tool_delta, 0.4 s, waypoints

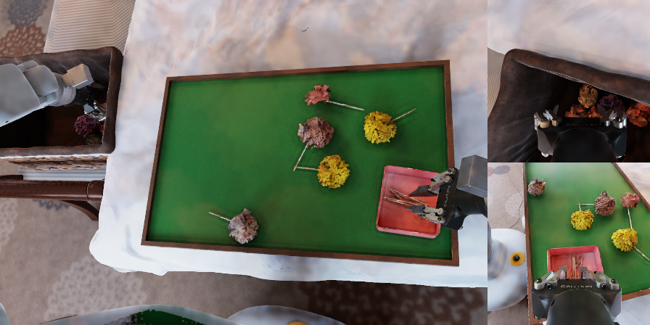R 71 800 168, -52 84 17, 31 1 95, 24. L -677 956 539, -2 95 32, 30 31 -90, 82. Camera 914, -27 91 31, 96 28 0

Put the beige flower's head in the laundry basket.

R661487468500511500509 L523481373492494547500
